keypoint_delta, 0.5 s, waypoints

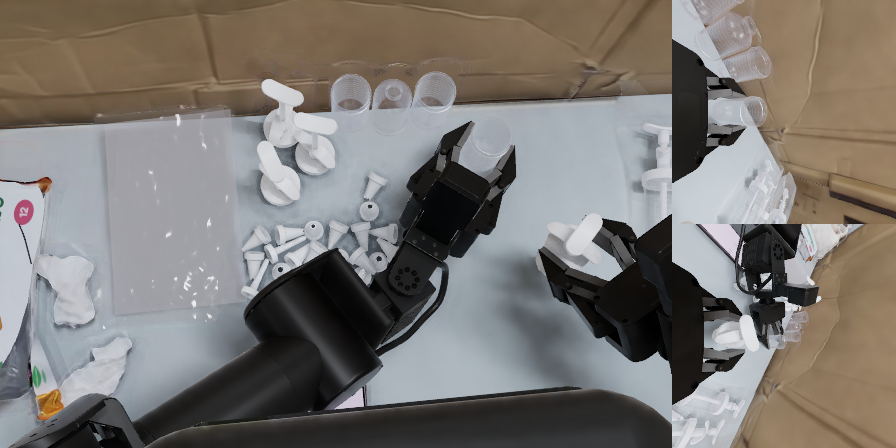R 222 777 124, -43 66 61, 82 0 58, 45. L 159 867 246, 49 34 80, 85 0 -52, 41. Camera 920, 0 98 19, 100 0 0

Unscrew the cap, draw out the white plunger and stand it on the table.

R502504499540501525467501473 L500503501464502521534502478
